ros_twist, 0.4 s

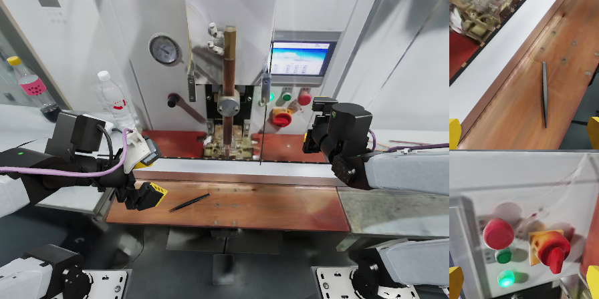R 381 -261 162, 96 -4 -29, -29 2 -96, 91. L 211 160 131, 37 -63 -68, -86 -50 0, 92. Camera -84 -2 561, 67 -1 -75, -1 -100 0

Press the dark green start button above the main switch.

finished: true
